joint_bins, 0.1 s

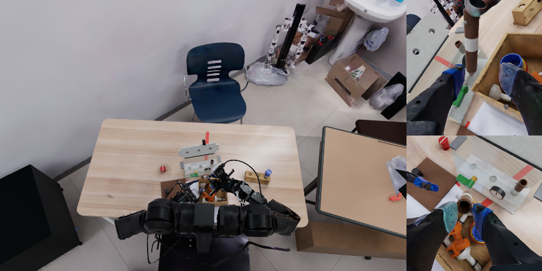R joints 12 47 -50 117 40 -4 -32, 251 -7 198, 48 65 -59, 77 -63 -7, 16. L joints 3 -47 59 98 -2 21 -16, 226 40 157, 72 -66 -22, -67 -59 -44, 36. Camera -176 15 1324, 50 2 -86, 4 -100 1

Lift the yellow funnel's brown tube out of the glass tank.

128 128 128 128 128 128 128 4 128 128 128 128 128 128 128 99
